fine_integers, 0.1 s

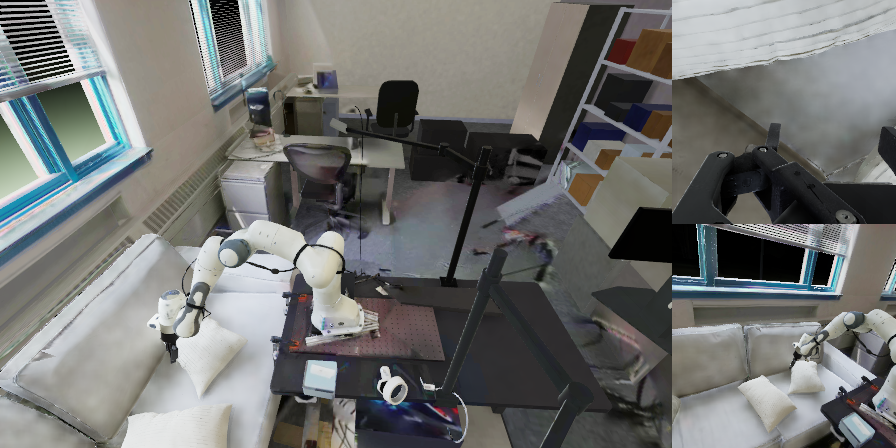R 696 107 174, 18 19 -96, -66 75 3, 71. Camera -103 888 1506, 6 -81 -59, -100 -7 0
69616,10660,17353,-10152,27114,1720,7104

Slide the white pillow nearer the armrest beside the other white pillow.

70893,10564,16167,-12019,25982,1325,7045
